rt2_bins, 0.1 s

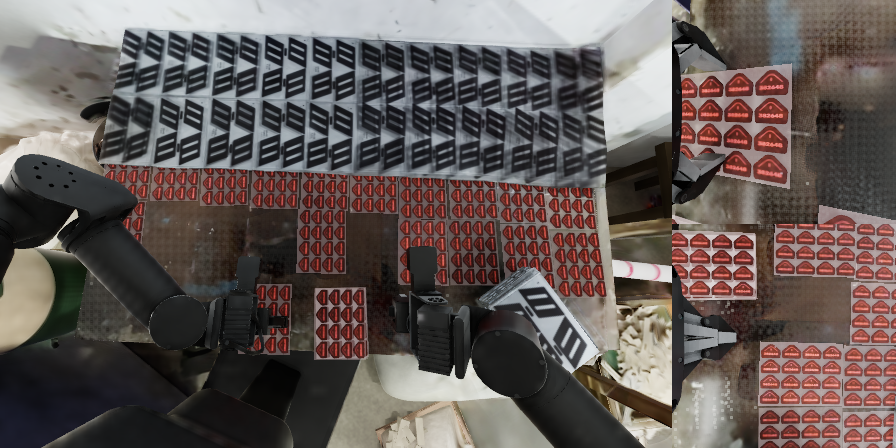R 278 -205 87, 13 5 -99, 40 -92 0, 0. L 100 75 -1, -17 -3 -99, 38 -92 -3, 96. Camera 275 -50 751, 15 7 -99, 39 -92 0

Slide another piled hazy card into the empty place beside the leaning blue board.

0 128 128 128 128 128 128 255 125 140 128 128 128 128 31
